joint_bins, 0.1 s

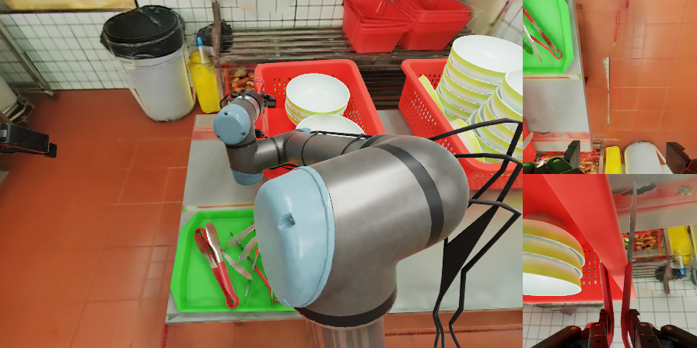R joints 110 -54 93 -192 -120 14, 759 -30 245, 89 -21 -40, 22 98 -1, 25. L joints 73 -127 112 -104 -83 -15, 374 364 424, 49 -1 -87, 0 100 -1, 88. Camera 77 -17 745, 60 -2 -80, -3 -100 0

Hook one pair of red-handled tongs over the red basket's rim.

128 128 128 128 128 128 0 128 128 128 128 128 128 255
